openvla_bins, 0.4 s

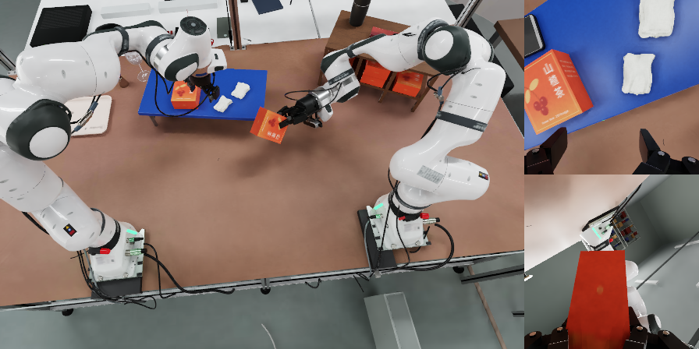R 59 -196 1131, -81 51 -28, 51 40 -76, 50. L -225 -301 1125, -12 27 96, 86 50 -4, 78. Camera 1136, -2 -43 -90

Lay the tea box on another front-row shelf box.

125 131 143 92 138 159 30 147 132 172 114 145 124 224
